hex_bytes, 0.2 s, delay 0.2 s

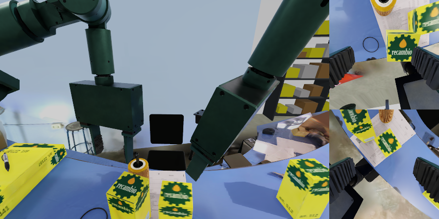R 78 201 243, -25 94 23, 66 -1 75, 80. L -125 235 309, -1 100 -5, 93 -1 -36, 80. Base. Camera 451, 0 38 93, 100 1 0

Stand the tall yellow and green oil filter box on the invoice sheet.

800800800800800800000800800800800800800000800800800
